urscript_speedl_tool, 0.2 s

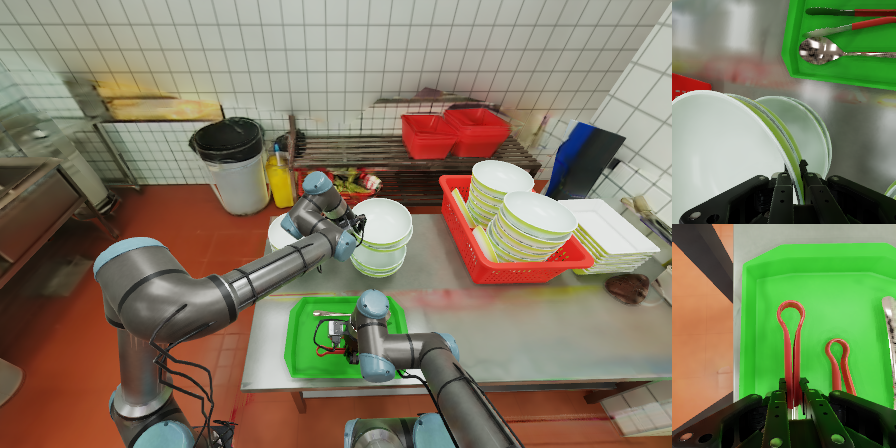R 43 909 328, -17 99 0, -1 0 100, 16. L 83 730 666, 44 88 15, -87 47 -18, 9. Camera 975, 0 71 71, 100 -1 0

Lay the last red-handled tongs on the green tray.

speedl(in_tool([-0.008, 0.001, 0.048, 0.00, 0.00, 0.00]), a=5) # right
rq_move(254) # right
speedl(in_tool([0.002, 0.036, 0.062, -0.03, -0.02, 0.01]), a=5) # left
rq_move(255) # left
